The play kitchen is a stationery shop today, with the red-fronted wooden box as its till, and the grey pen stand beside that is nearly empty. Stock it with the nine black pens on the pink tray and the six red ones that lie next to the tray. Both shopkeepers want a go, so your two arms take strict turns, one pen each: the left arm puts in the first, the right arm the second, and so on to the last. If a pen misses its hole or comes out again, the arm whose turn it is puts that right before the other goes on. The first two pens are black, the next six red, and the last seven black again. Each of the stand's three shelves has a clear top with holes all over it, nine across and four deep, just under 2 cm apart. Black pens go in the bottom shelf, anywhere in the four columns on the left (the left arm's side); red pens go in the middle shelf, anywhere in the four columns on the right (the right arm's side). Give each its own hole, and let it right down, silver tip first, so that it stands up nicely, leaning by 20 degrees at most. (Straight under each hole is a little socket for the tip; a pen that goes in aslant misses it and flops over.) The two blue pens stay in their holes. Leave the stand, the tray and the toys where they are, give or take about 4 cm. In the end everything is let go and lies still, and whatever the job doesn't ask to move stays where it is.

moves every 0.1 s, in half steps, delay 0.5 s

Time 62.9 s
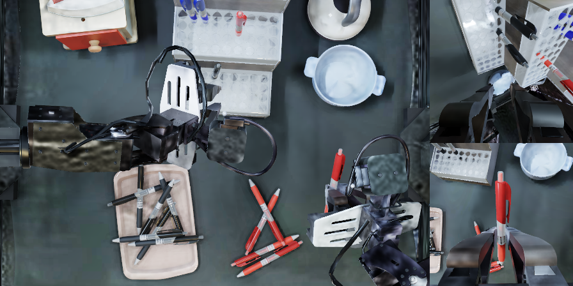C588 R543662238479584549402485485009 L500671269552578535510454589019

R486472575532484506492 L506522446504522518500
R488476564527486505492 L506516454502518515500
R486476568529486505492 L506518449503522517500
R484478576534482505492 L506520446504524521500
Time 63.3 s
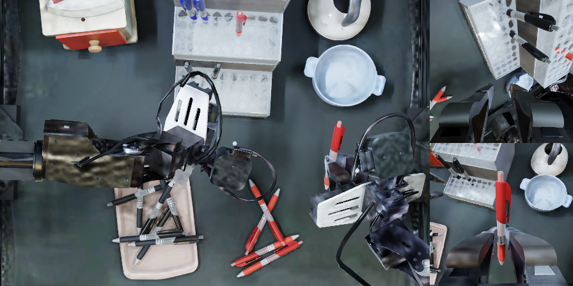C588 R541657250473575560404486474009 L499676261545584531527454585019

R485480559527488505492 L507516455503518517500
R484482562529488505492 L507516451503520517500
R481480568535482506492 L506522446504526521500
R481480578541478505492 L504526439507530526500
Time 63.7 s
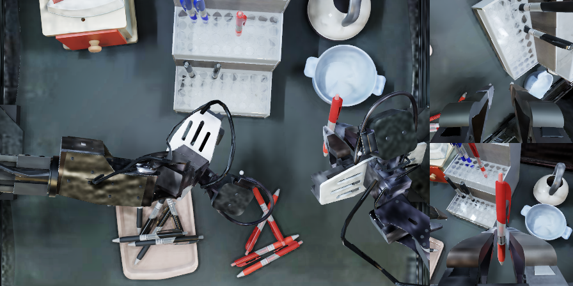C588 R540655259466566567407489465009 L498680255539587529542455579019

R482484573540480503492 L503522437506528525500
R485486547530484502492 L503514453503520517500
R484490538525486503492 L504508462501516513500
R485490536527486505492 L504506469502514511500
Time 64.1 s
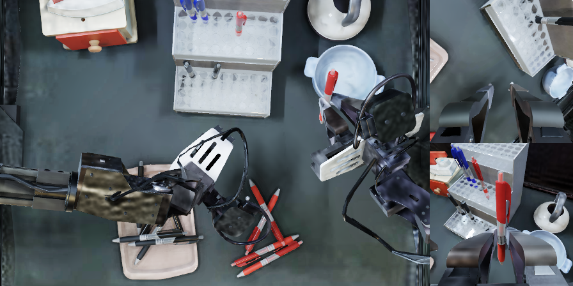C588 R538652270458553574411494455009 L498684249531591528558459570019

R486490537527488505492 L504506469502514511500
R490490525520490502492 L506502472500510507500
R488492519517490501492 L507498477500508504500
R487494517517492501492 L506496480499506503500
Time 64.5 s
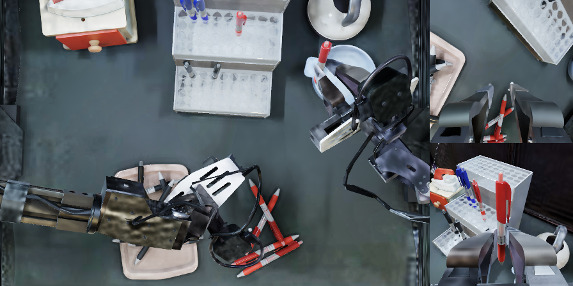C588 R535651282448536578417503444009 L497689240520594528575468557019

R488494519517492504492 L505498478499508503500
R490498518518492503492 L504500476500508504500
R489496516518492503492 L505496482
R486496516520490502492 L507494484
